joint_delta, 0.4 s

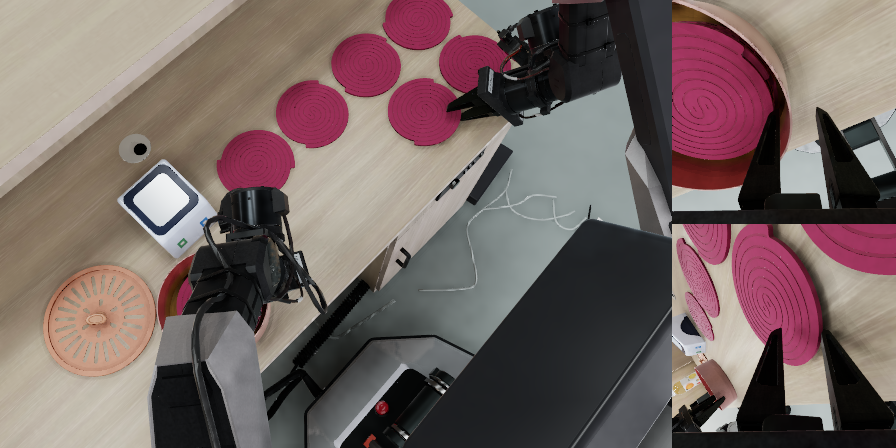R joints -31 138 -30 -57 46 37, 327 -425 25, 60 37 -70, -59 -39 -71, 26. L joints -43 148 -115 39 12 -10, 356 -5 54, 11 -7 -99, -52 -85 0, 24. Camera 171 62 856, 21 -24 -95, -75 -66 0

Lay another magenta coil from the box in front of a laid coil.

R482437529554509484499 L501506503486497503501
